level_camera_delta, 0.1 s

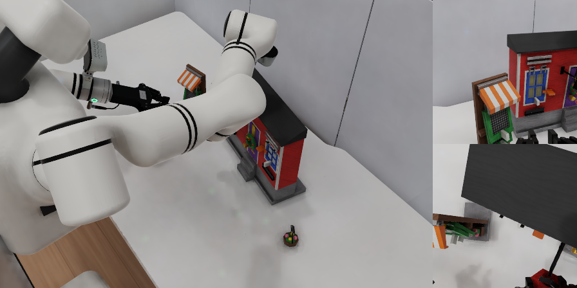R 14 827 831, -13 97 22, 78 23 -58, 32. L -125 838 913, 90 41 17, 19 0 -98, 20. Camera 989, 0 73 68, 100 0 0

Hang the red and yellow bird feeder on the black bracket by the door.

R505505504500500500497 L500500500500500500501
